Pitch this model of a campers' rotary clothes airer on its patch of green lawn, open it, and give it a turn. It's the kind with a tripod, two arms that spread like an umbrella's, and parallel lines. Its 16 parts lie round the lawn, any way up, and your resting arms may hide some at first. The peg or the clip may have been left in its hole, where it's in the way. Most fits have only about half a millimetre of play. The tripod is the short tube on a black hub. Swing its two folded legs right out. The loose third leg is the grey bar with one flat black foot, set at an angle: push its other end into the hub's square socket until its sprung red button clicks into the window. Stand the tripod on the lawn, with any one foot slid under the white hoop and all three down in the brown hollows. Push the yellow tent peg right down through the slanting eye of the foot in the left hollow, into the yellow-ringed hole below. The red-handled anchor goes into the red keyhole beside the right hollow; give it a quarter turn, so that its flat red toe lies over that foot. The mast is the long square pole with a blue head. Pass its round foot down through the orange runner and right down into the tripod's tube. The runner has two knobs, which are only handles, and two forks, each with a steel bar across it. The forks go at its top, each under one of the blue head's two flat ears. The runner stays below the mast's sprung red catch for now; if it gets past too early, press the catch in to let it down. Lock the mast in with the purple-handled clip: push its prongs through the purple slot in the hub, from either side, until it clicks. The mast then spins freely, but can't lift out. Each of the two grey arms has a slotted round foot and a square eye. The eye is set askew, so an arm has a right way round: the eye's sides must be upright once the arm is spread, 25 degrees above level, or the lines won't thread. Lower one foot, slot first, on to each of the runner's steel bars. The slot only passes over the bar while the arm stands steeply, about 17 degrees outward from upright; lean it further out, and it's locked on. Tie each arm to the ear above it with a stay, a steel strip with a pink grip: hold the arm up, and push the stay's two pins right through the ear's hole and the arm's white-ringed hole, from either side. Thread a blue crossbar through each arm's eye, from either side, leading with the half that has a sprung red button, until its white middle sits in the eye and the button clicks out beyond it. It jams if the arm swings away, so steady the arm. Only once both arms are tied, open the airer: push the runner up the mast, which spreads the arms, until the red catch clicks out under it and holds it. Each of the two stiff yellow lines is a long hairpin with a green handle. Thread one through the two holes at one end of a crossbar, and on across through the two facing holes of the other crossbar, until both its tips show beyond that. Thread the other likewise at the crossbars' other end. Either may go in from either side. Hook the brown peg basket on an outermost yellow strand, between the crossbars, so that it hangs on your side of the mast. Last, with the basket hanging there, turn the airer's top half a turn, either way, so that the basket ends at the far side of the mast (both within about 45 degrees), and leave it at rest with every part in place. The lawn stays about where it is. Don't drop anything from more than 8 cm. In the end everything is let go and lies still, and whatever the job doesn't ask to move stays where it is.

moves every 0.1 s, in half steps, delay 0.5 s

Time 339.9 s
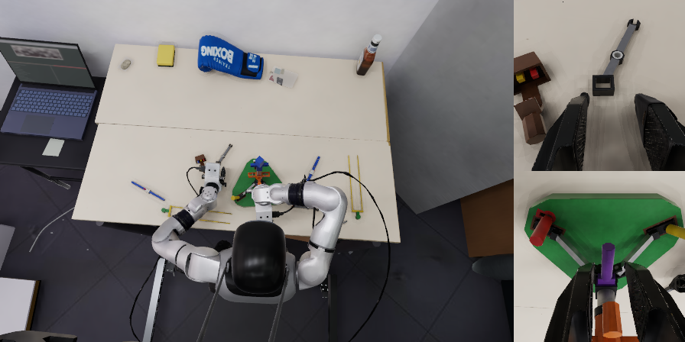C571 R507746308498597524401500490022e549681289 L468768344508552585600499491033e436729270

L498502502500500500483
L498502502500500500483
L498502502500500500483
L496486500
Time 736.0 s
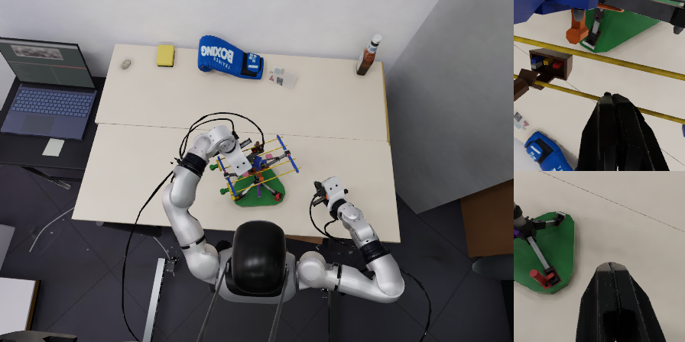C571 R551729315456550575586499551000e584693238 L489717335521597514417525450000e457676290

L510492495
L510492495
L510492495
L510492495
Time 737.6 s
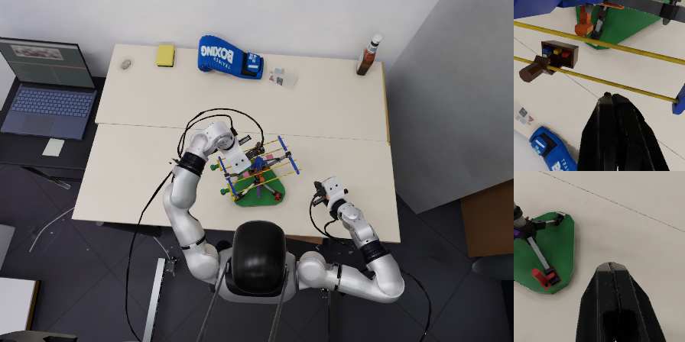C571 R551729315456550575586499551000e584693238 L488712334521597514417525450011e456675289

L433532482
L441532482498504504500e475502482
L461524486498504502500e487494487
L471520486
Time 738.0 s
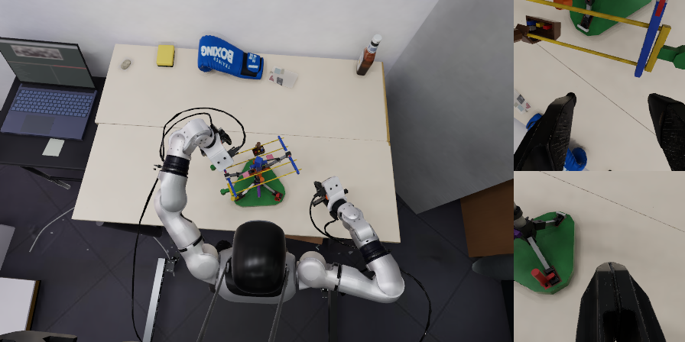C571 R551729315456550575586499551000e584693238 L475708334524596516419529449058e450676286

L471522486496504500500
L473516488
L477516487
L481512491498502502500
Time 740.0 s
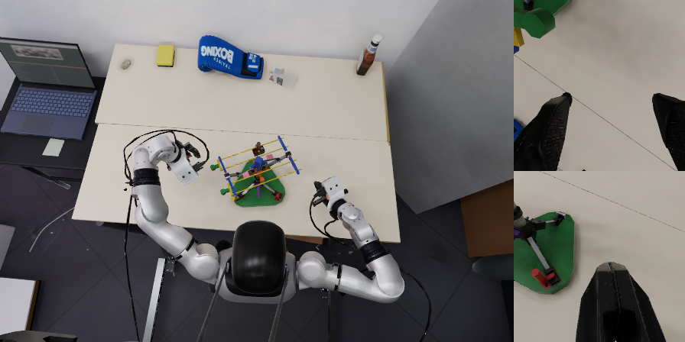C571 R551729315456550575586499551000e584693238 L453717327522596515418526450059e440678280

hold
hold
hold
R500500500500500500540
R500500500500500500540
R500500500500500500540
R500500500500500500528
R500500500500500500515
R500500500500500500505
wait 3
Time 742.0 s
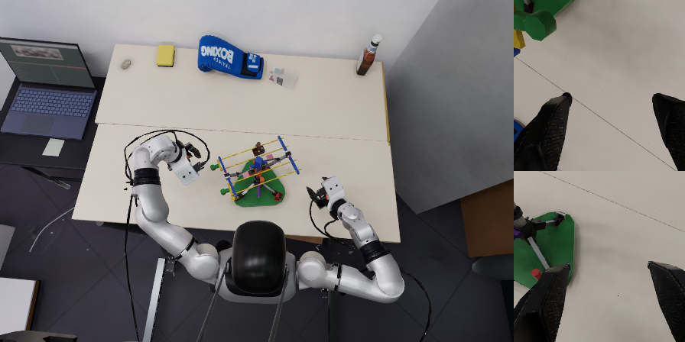C571 R551729315456550575586499551059e584693238 L453718327522596515418526450059e440678280

hold
hold
hold
hold
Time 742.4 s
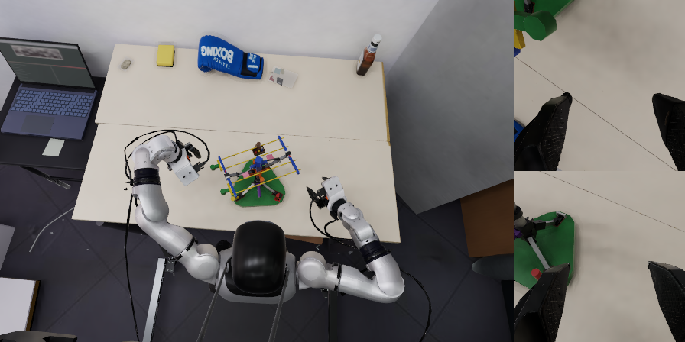C571 R551729315456550575586499551059e584693238 L453718327522596515418526450059e440678280

hold
hold
hold
hold
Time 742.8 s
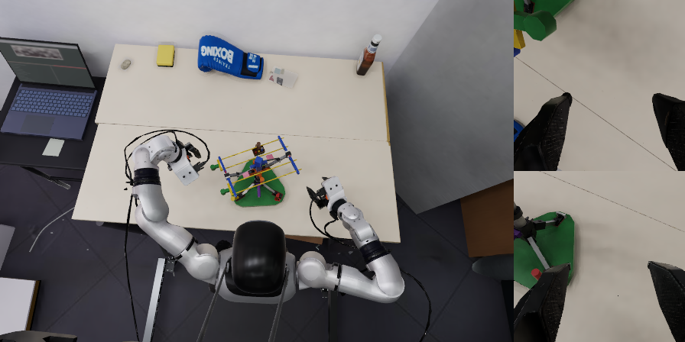C571 R551729315456550575586499551059e584693238 L453718327522596515418526450059e440678280

done
